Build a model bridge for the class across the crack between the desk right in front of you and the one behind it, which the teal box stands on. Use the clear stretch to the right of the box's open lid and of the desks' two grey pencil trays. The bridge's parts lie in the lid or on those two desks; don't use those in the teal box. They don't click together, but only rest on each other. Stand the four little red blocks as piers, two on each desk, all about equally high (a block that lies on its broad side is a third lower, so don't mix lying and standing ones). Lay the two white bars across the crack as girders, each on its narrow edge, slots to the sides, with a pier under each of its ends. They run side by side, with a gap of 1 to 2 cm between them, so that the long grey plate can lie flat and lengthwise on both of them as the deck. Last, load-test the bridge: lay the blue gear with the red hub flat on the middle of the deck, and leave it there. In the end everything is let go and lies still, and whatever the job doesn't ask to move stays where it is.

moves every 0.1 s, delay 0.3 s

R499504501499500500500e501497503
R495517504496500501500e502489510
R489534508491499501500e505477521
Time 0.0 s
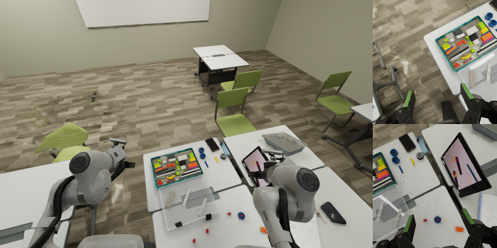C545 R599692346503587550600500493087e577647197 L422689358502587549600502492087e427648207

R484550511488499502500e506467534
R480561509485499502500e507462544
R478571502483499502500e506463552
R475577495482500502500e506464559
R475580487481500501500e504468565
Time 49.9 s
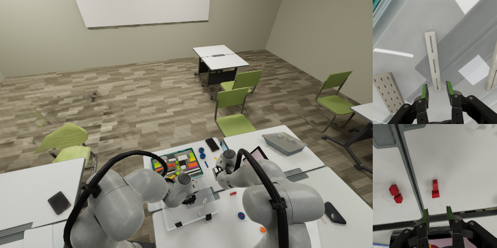C545 R586771378524597507473500596038e575627290 L502781339498600499593501463039e449626291

L501504502
L501502502501499500461
L501501501500499500461
L501501500500500500463
L501501500500500500473
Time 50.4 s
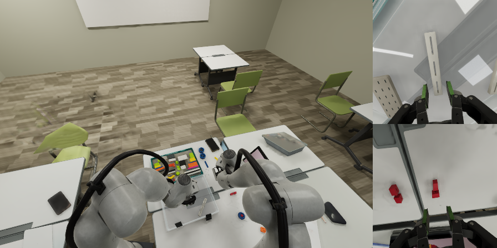C545 R586771378524597507473500596038e575627290 L502783340498600500593501464037e451627293

L501501500500500500483
L501501500500500500485
L500501500500500500485
L500501500500500500485
L501490500
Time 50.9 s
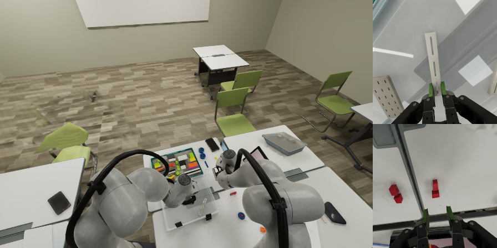C545 R586771378524597507473500596038e575627290 L502783339498600500593501464016e450627292

L502479501500499499490
L507470503501495497490
L511471504501492495490
L518482506502489493490
L523488508503487491490
R496497499497503501494 L525491510503485490490
R492494499495507503495 L525492508503485490490
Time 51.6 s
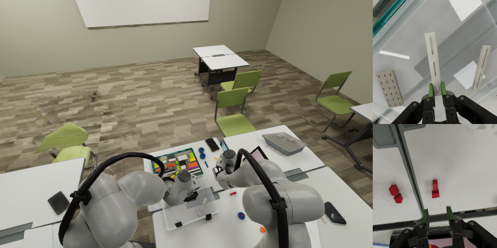C545 R586771378524597507473500596038e575627290 L508772342505600502597495475016e446624286

R487489500491510504500 L526492510503485490490
R486488500489512505500 L527492510504485490490
R485488499487513506500 L526492510503485491490
R484489501488514506500 L526492510503485491490
R484488500488514505500 L526491511503485490490
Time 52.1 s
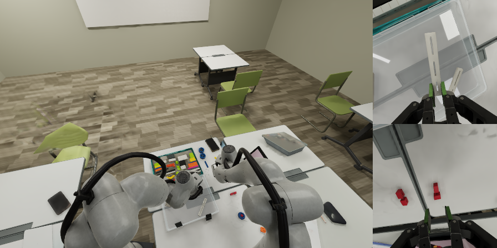C545 R583768378519598496484507598033e575627290 L520768347520597511598480500016e448625286

R484488500488513505500 L525492511504485490490
R484488500487513506500 L525493510504485490490
R485488501488514506500 L526491511504485491490
R484488501488514506500 L525491512504485491490
R483487500488514505500 L526491511503485491490
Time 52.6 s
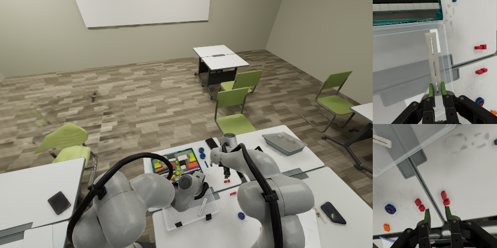C545 R574761376503595469509530595033e573631297 L535763353533591525588460528016e455627288

R484487500487514505500 L525492511503485490490
R485488501488513506500 L524492513504484490490
R485488501489513506500 L523492511504485491490
R486489500489512505500 L522493508503487492490
R491493500493506503500 L512495506501493496490
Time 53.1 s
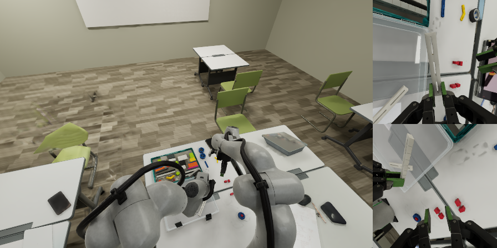C545 R565754376482586452528551581033e573635304 L548759359540582541568444547016e466631284

R493495501495505502500 L508495507501494497490
R491494500494507502500 L509494506501493496490
R494494500495506502500 L511496502502495497490
R497497502496505502500 L508498503502495497490
R494497500496505502500 L506496506501495497490
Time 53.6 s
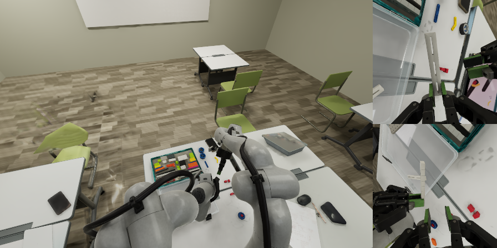C545 R560750376469577445536563568033e574639309 L556756362540577550553436555016e475636280

R494496500496504502500 L507496504500496497490
R496496501496503501500 L506498502500496498490
R496497500496503501500 L505497502501496498490
R497497501497503501500 L505497502501497498490
L505498502501497498490
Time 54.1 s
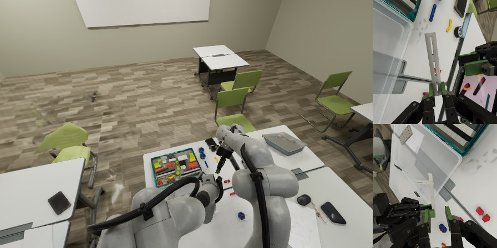C545 R557748376462573443539569561033e575640311 L560756363540574554546433558016e480639277

L504497504501496497490
L504497502500498498490
hold
L498499501e500499495
Le500499495
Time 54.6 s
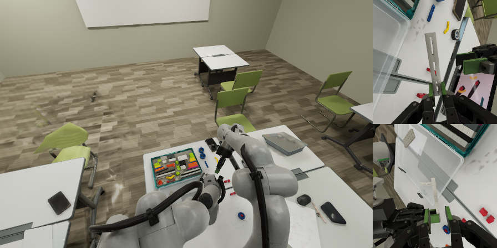C545 R557747376460571442540570559033e575641312 L563755364540571558540430559016e483641274

L499500498
hold
L501498501
hold
hold
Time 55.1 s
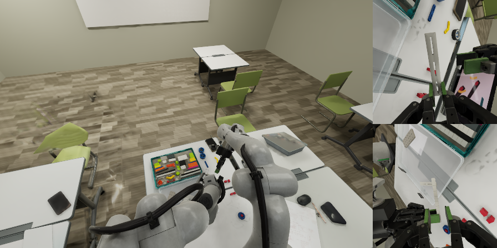C545 R557747376460571442540570559033e575641312 L563755364540572557540430559016e483641273

hold
hold
hold
hold
hold
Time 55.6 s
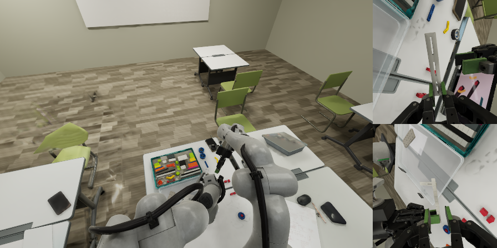C545 R557747376460571442540571559033e575641312 L562754364540572557540430560016e483641273

R496507494
R494512489
R494513489500501500500
R495508492
R496505495
R495506494
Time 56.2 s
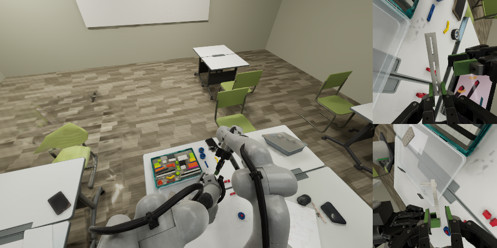C545 R555751373460571441540571558033e574641312 L562754364540572557540430560016e483641273

R495506495
R497503497
R498503497
R497505496
R497505496
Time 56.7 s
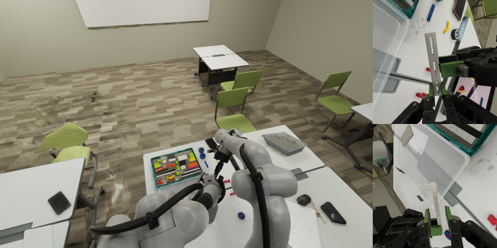C545 R553753371460570442540571558033e574640311 L562754364540572557540430560016e483641273

R497503497
R498501499
R498500499500500500467
R499501499500500500467
R499500499500500500470
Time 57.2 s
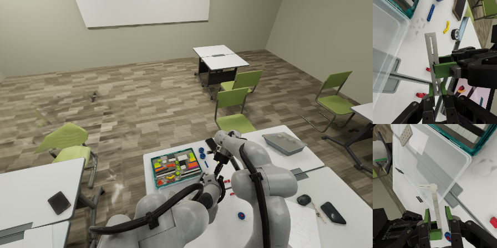C545 R553755369460570442540571558033e574640311 L562754364540572557540430560016e483641273

R500500500500500500480
R500500500500500500488
R499500499500500500493
R499500499500500500493
R500500499500500500493 L500500499500500500524
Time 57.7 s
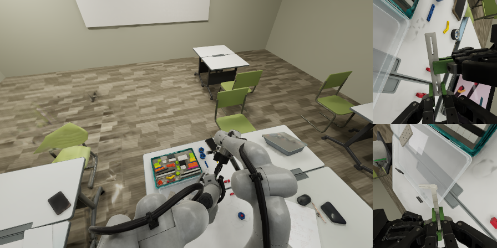C545 R552755369460571442540571558008e573640311 L562754364540572557540430560016e483641273

L500500499500500500524
L499498498500500500524
L498496498500499500515
L494489491500500500505
L491483484
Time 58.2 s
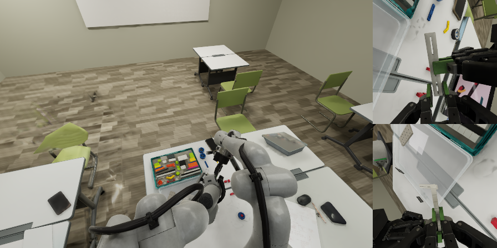C545 R552755369460570441540571558008e573640311 L562754364540572557540430560034e482640272

L482470474
L478462468
L486476476e481490460
L494492491e495499478
L496501504
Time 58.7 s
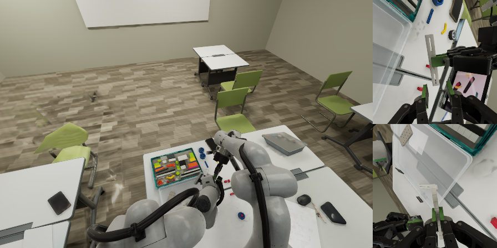C545 R552755369460571442540571558008e573640311 L556743356540572557540430560039e476636264

L500500503
L503499499
hold
hold
hold
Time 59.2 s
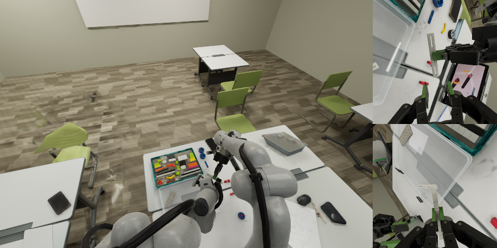C545 R552755369460571442540571558008e573640311 L555741353540572557540430560039e471633256

hold
hold
R501501500501501499493 L494502500499502503500
R503502500502502498493 L488504499497505505500
R509504499504505495493 L479506498493508508500
R514507499505508493493 L475506497492510509500
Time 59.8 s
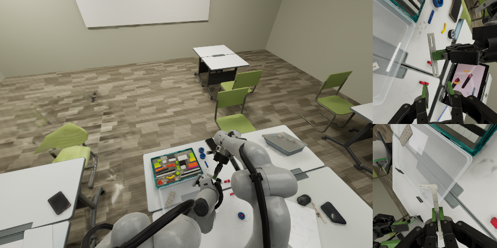C545 R553755369460571442541570558007e574639309 L554741354539572557542431559039e470632257

R520510498507510491493 L472507498491511510500
R521511498508510489493 L473508496492511510500
R521511498509511488493 L472508497491511511500
R520510497508511488493 L472508497491511511500
R522512497508511489493 L472508497491511511500
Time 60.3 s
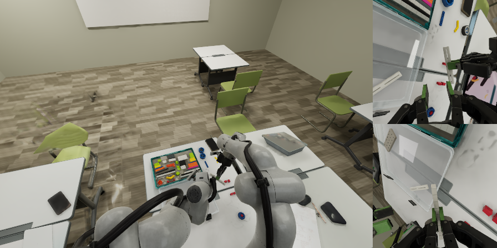C545 R561759369462581456558558557007e575634303 L542745353534585540563448558039e462628259

R523512498508511489493 L471509497491511511500
R522511498509511488493 L471509497491511511500
R522510498509510488493 L471508498492511511500
R521510498508510489493 L474507498493510511500
R522511499508511489493 L476507498493509510500
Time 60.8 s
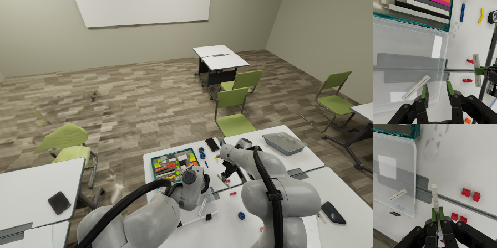C545 R572765369473593476580535549007e577628293 L527750352522596520582471549039e457626260

R513506500505506493493 L486503500495505506500
R509504499504505494493 L488503500496504504500
R512504501504507494493 L487505498496506505500
R512505500504504494493 L488504499497504504500e502501502
R508504498503503496493 L492502500497503503500e502501503
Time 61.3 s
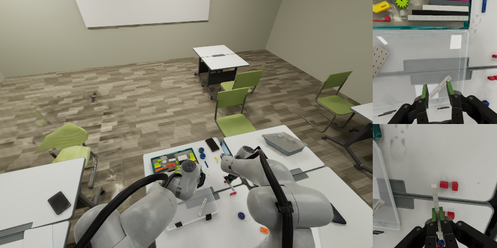C545 R580769368486598490590517539007e578626287 L518753352510599509592487538039e457625262

R507502501503504496493 L492503498497503504500
R508503500503504496493 L491503499497503504500
R506503499502503496493 L492502500498503503500
R506502501502503496493 L493503498498503502500
R507502501502503497493 L493503499498502502500
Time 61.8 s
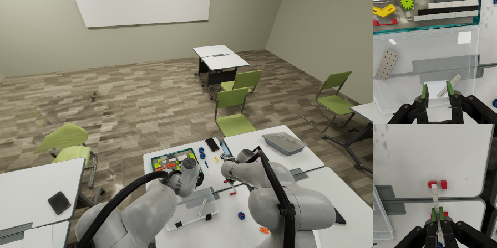C545 R585771368493600496594508533007e579625286 L513754352504600504594495533039e457626264

R506503500502503497493 L493503499497502503500
R506503500503503497493 L493503499497502503500
R504501501502501497493 L496501499
L498501499
L499501499
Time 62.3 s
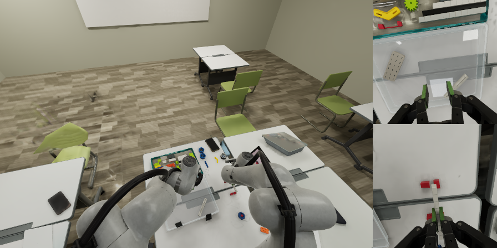C545 R588773367499600501596501527007e579625286 L510755352499600500596501528039e458626265

L499501499
L499501499
L498501499
hold
hold
hold
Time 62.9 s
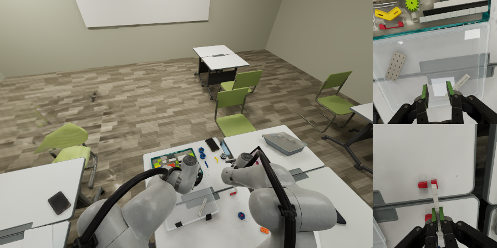C545 R588772368500600501596500527008e579625285 L509755352499600499596501528039e458625266

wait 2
R500504500
R500507500
R500507501
R499506501
R499506501
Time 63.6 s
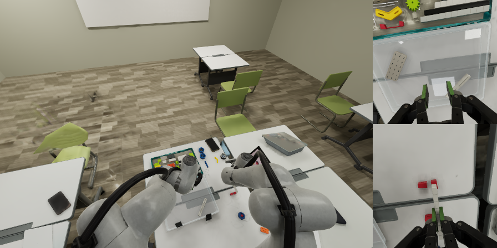C545 R589774367500600501596499527008e578625286 L509755352499600499596501528039e457625266

R500507500
R500507501
R500507501
R499506501
R500506501
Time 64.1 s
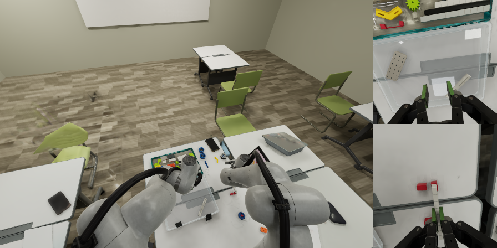C545 R588777367500600501596499527008e577627289 L509755352499600499596501528039e457625266

R500505501
R500504501
R500503501
hold
hold
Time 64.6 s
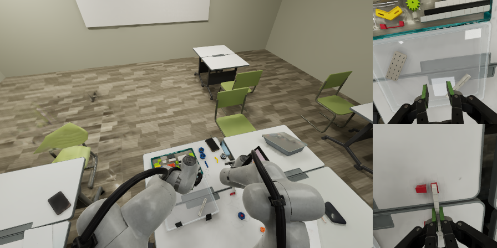C545 R589779367500600501596499527008e576628291 L509755352499600499596501528039e457625266

hold
hold
R500500500500500501514
R500500500500500500505
R500496500500500500505
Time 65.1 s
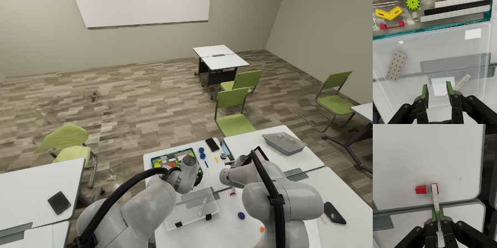C545 R588780368500600501596500527008e576628292 L509755352499600499596501528039e457625266

R499492500
R500476499
R500462498
R500465497500500500521
R501479496499500500521
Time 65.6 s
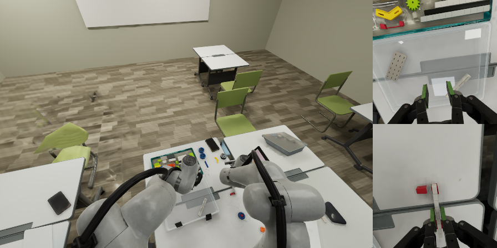C545 R588776368500600501596500527013e577627289 L509755352499600499596501528039e457625266

R501496498499500499518
R500499500500500500510
hold
hold
hold
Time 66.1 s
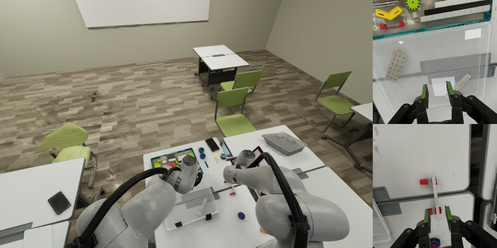C545 R588766368500600501596500527034e582623280 L509755352499600499596501528039e457625266

hold
R499499499499501502500 L506504499500504500500
R499498500499502503500 L511507497500508500500
R497494501499503508500 L518512496500513500500
R496491502499505513500 L521514496500516500500
R495489502498506517500 L524516496500516500500
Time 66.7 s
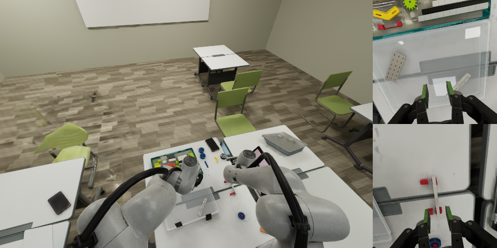C545 R588766368498600501597502526034e582623279 L511757350499600499597501522039e458626267

R495488503497507518500 L524516495500516500500
R493488504497507518500 L524518495500517500500
R494489505498507518500 L525518495500517500500
R494489504498507518500 L521516497499515500500
R494489504498507518500 L519514497499514500500
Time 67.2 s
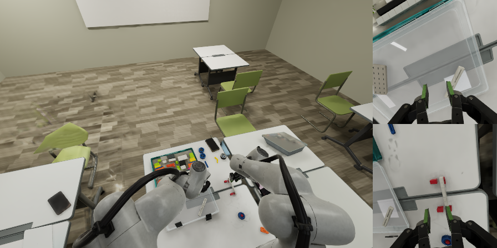C545 R585760368470595500594530514034e584623279 L523764347499600500600501491039e465629271

R497493503499504511500 L511508498499508500500
R497494503499504510500 L509508498499506500500
R494493502498505512500 L510508497499508500500
R498493503499503510500 L509508498500505500500
R500495503499503508500 L507507499500504500500
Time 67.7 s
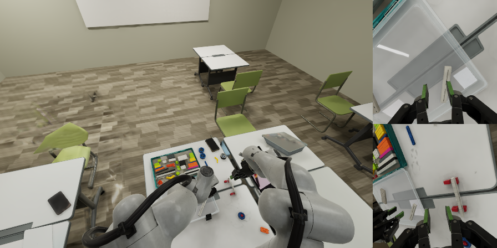C545 R583755370447585503585553503034e585624282 L531770345499600500595502470039e473634270

R495495502498504508500 L507506499499505500500
R498495502499503508500 L507506499499505500500
R500496502500502506500 L505506499499504500500
R497497502499502505500 L505506498499504500500
R498498501499501504500 L505505499500503500500
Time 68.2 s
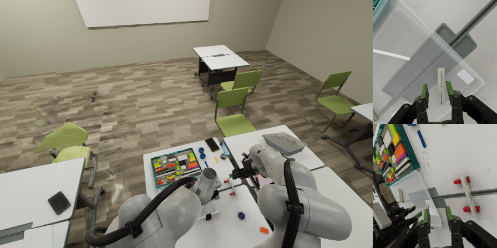C545 R582752371433574505574567497034e586625285 L535773344499600501592502461039e476635270

L505506500500503500500
L505506498500504500500
L503504500
L501503501
L500502500
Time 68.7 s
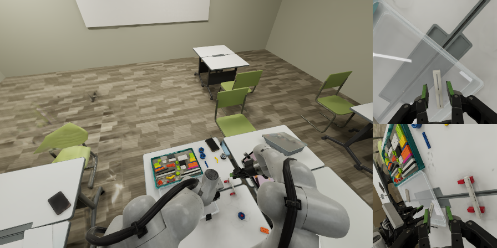C545 R581751371430571506571571495034e586625286 L537774343499600501589502455039e478637270

L500502500
L500502499
L500502500
L500502500
hold
hold
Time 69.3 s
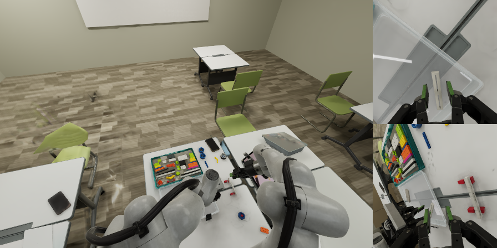C545 R581751371430571506571571495034e586626287 L538775343499600501589502454039e479637271

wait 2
L500507500
L500513500
L500514501
L501510501
L501506500
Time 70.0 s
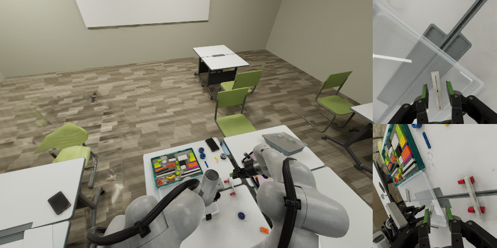C545 R581751371430571506571571495034e586626287 L538777343498600500589501454039e480638271

L500507501
L500507501
L501507501
L501506501
L500504501
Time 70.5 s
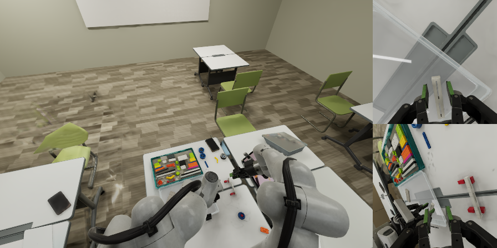C545 R581751371430571506571571495034e586626287 L538782343498600500589502454039e483641271

L500503501
L500501500500500500461
L500501500500500500461
L501500500500500500463
L501500501500500500474
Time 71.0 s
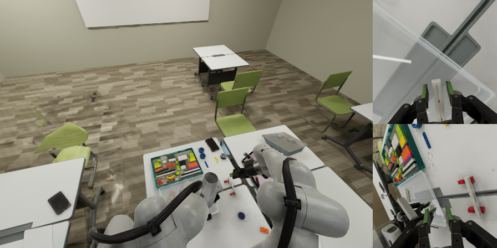C545 R581751371430571506571571495034e586626287 L538784343498600500589501454037e484642272

L500500500500500500483
L500500500500500500484
L500500500500500500484
hold
L500494500
L500489501
L502477505499498497490
L503470508499497495490
L505470516497495490490
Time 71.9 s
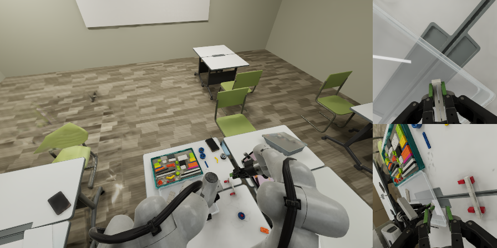C545 R581751371430571506571571495034e586626287 L538782343499600500589501454017e483641273

L507476521496494487490
L509483527496493484490
L513485528496492484490
R497500500 L515486528496492483490
R494499499 L514486529496492483490
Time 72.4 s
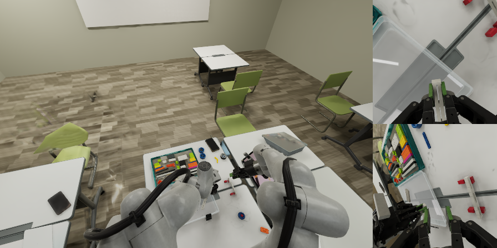C545 R581751371430571506571571495034e586626286 L541769353518598495592481464017e475636278

R485497498 L512486528496493483490
R477496497 L513487526496493484490e494502521
R474495496 L512489523496494486490e495503518
R477496496 L509491521497495488490
R488498497 L506494510499497494490
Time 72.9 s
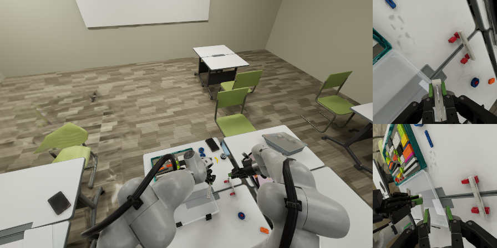C545 R576750371429570506570571495034e586625285 L548761367547588493586452481017e473636287

R490498498 L506496508499497495490
R488498498 L506494510498497494490
R489498498 L503495511499498495490
R491499498 L502497508499498496490
R493499498 L505496505499498496490
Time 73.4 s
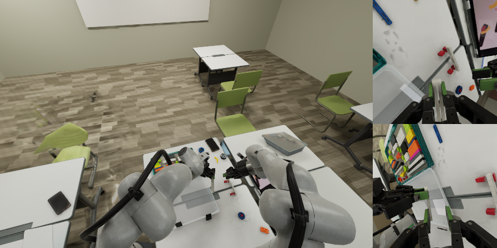C545 R567748370429570506570571495034e585623280 L552757375560579494579439489017e472637293

R492498498 L504497507499498496490
R492498499 L502497507499499497490
R493499499 L503497506500499497490
R494499499 L503497505500499497490
R494499498 L502498506499498497490
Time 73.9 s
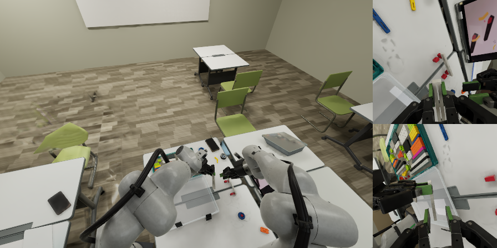C545 R563747369429571506570571495034e585623278 L553756378566575494575434493017e472638295

R494498498 L502498506499498497490
R495499499 L502498503
R498500499
hold
hold
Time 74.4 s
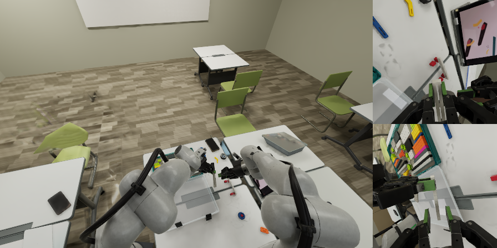C545 R560747369429571506570571495034e585623277 L554754381569572495572431495017e472639296

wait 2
R494507500
R489513501
R488515501
R491511502
R493506502
R494506502
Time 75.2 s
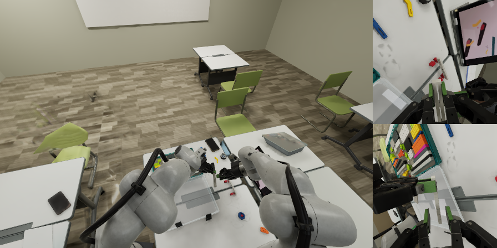C545 R557751368430571506571571495034e584623279 L554754381569572495572430495017e472639297

R494508501
R496505501
R496504501
R495504501
R495505501
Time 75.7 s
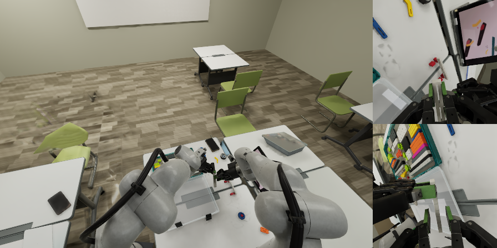C545 R554754369430571506571571495034e582624282 L554754381569572495572430495017e472639296

R497504501
R499503501
R499502501500500501466
R499502501500500501466
R500500501500500500469
